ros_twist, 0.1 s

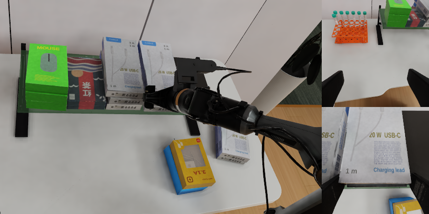R 372 -151 209, 67 -5 -74, -8 -100 0, 99. L 101 293 267, 84 -13 -53, -12 -99 6, 100. Camera -110 200 859, 52 -38 -76, -25 -92 29

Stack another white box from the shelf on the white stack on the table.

right_twist: {linear: {x: 0.000, y: 0.000, z: 0.000}, angular: {x: 0.00, y: 0.00, z: 0.00}}
right_gripper: {position: 0.097}
left_twist: {linear: {x: 0.000, y: 0.000, z: 0.000}, angular: {x: 0.00, y: 0.00, z: 0.00}}
left_gripper: {position: 0.100}
